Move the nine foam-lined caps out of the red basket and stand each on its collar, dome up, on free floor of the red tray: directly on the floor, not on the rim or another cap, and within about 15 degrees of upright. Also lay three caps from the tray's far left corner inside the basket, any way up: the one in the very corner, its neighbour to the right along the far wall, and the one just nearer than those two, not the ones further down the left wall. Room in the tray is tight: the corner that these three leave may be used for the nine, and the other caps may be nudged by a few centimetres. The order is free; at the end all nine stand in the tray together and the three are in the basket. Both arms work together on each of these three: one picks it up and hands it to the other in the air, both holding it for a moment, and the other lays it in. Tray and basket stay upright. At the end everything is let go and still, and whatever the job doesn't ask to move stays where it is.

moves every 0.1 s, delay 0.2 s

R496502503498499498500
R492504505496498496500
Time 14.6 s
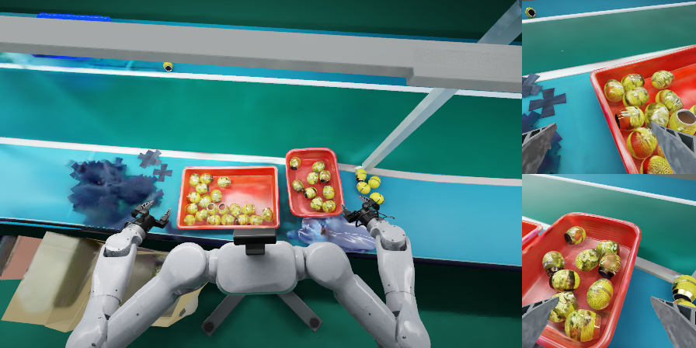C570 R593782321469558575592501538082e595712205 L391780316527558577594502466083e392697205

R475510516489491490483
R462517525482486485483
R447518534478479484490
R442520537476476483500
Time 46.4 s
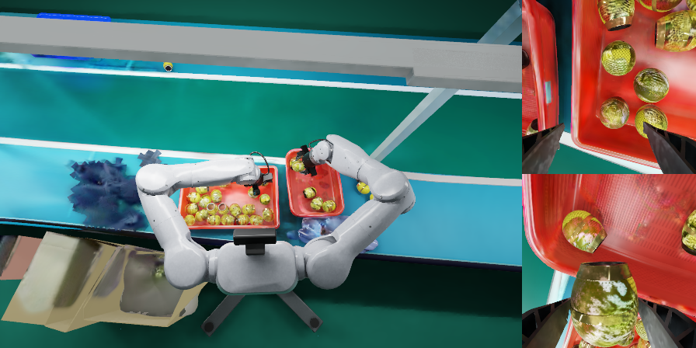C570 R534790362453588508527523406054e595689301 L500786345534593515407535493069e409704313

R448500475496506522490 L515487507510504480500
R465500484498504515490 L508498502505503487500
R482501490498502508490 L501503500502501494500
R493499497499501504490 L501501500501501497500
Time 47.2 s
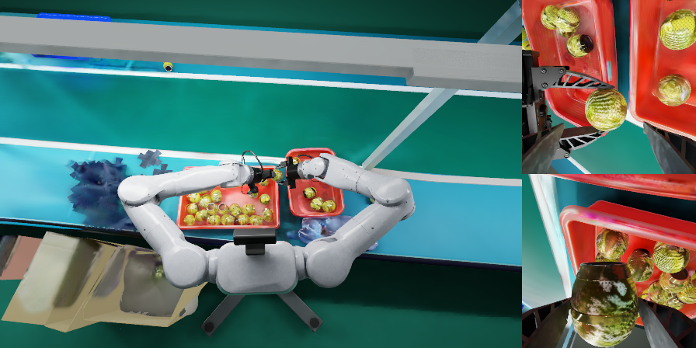C570 R513790352429570510510524403054e598696299 L507778349559576525420560506069e399707306

R499498501
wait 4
L505506502501499501500
L509512505
L515521506501499502500
L519526509
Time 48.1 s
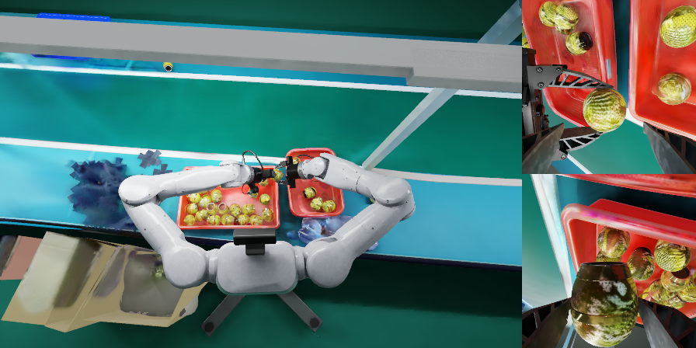C570 R513790352429569510510524403054e598696299 L508780350559577526420559506069e401708307

L519524505
L515520505
L508511503500500500460
L504505501500500501460
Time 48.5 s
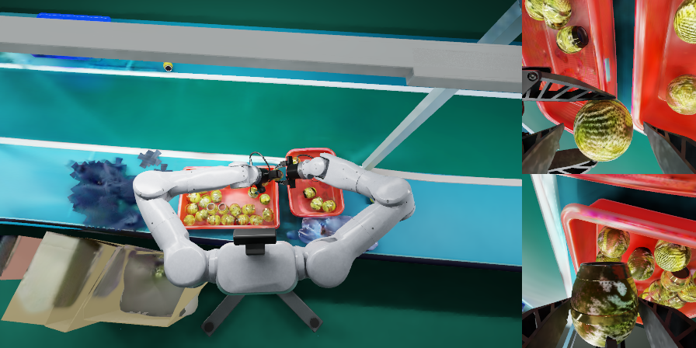C570 R513790352429569510510524403054e598696299 L515789353558577528419558506069e407712312

L501501500500500501470
L501501500500500500472
R501499500500500500514 L500501500500499500472
R502499500500500500514 L499501500500499500472
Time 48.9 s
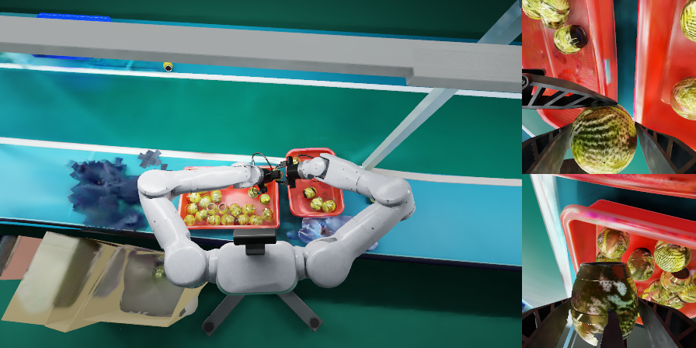C570 R513790352429569510509524403054e599696299 L516790353557577527419558506054e409713313

R513499501500500500511 L493501499
R524500502 L488501499
R544508501497500488500 L471505499502507508490
R557514497493500476500 L458508499503514516490
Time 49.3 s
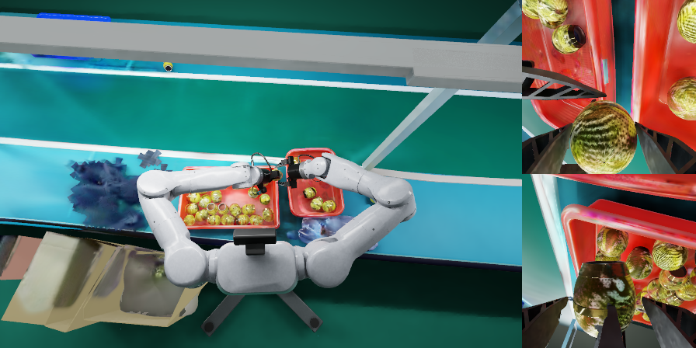C570 R517789352428569510510524404066e599695298 L513791353557577528419558505054e408711312

R559518495489499466500 L446511502504522525490
R557523492487498459500 L439514504504529531490
R552524490486496456500 L437515506502533531490
R550525488485495455500 L439515504498534529490
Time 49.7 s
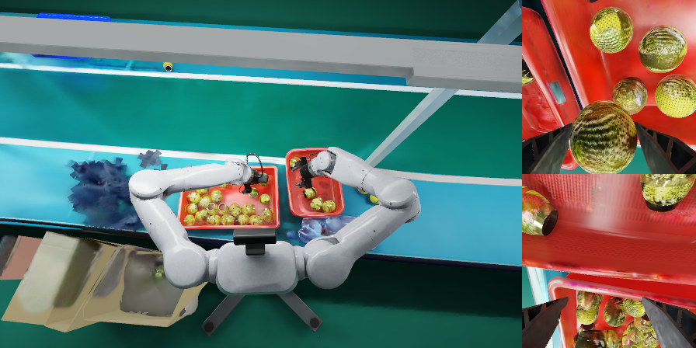C570 R540798349466594496517502401066e595690300 L492797351535592515411528536054e406705311

R537519491489496466500 L447513504496529524490
R524514494492497478500 L456511504495525520490
R513508497496498489500 L476506502497514511490e517483507
R505504500499499496500e489499506 L494502502499504503490e516479506
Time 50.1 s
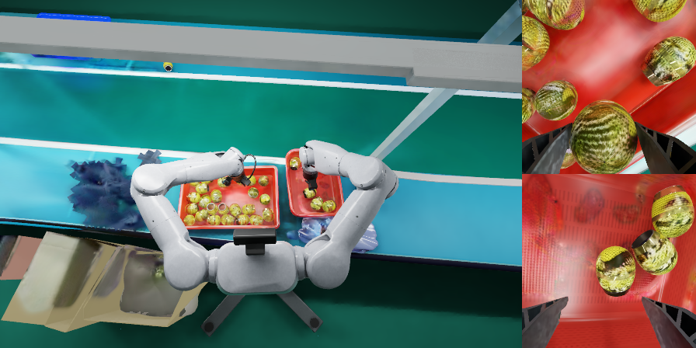C570 R556805345513597479515477404066e580686313 L470802352503600501431501573054e410698313

R503501500 L498498503
R503500501 L499499503
R502500501
hold
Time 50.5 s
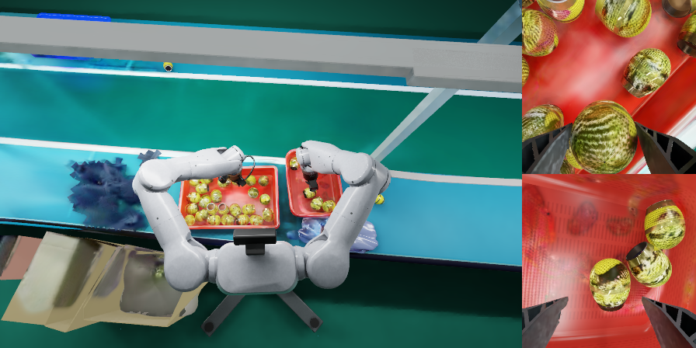C570 R557806344516596478516475404066e576686315 L468803352500600500434500575054e414695315

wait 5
R500504499499501501500 L500505499
R501509497498503502500 L500510499
R502519493496505503500 L499521497e513500506
R503526490495506504500 L499528497e517501508
R503529489496505503500 L497530498
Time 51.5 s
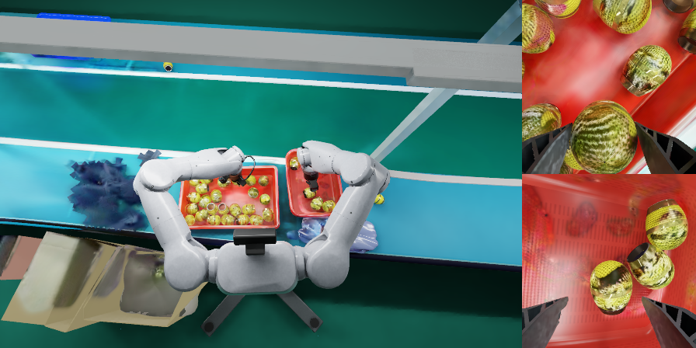C570 R558810344514596475513474404066e576689316 L469807352501600500434501575054e416696316

R503529489498503501500 L498531498
R502523490 L499526496
R501517492 L499520496e512504505
R500510496499500501460 L500511498500499500514e512497504
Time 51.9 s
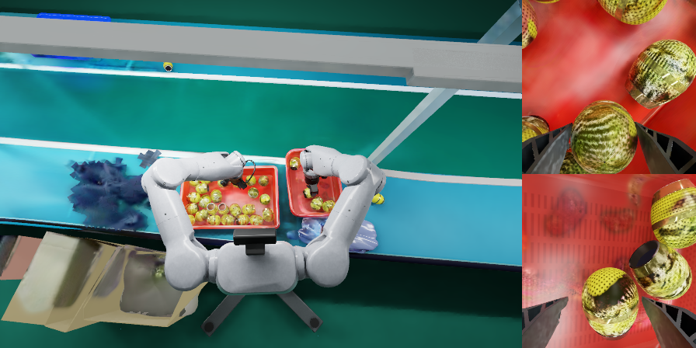C570 R559820340510595472509471405066e576696317 L468818352500600500434500575054e421699319

R499505497499500501460 L498505499500500501511
R499501499500500500471 L498501501500500500509
R499501499500500500472
R498490499500500500472 L499493499
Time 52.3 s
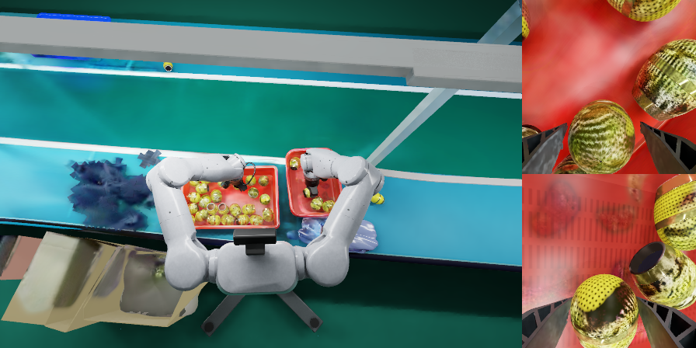C570 R560822340510595471509470405054e577697317 L468821352501600500434500575064e424699319

R498479499 L499484499e503482499
R499463500501503500490 L500468499e500469495
R500453501502506500490 L500457500501500499500
R495448502503513501490 L504451499502497496500
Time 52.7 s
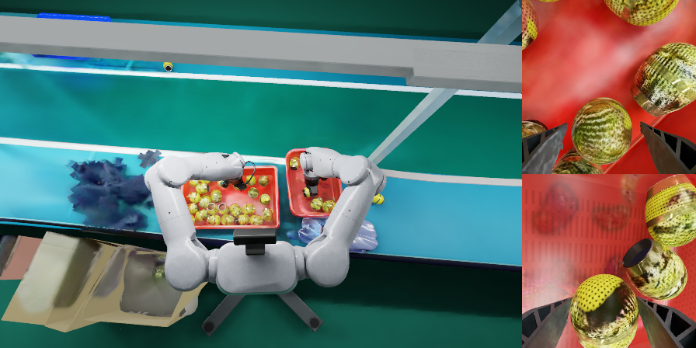C570 R559815339510595471508470405054e578692315 L468814351501600500433501574064e422693318

R492448502504520501490e515465477 L506449498502495494500
R487456501505528502490e518473475 L511449496501493492500e487464481
R484464502506534502490 L514449495501491490500e488465479
R480480500505539503490 L515456494502491490500
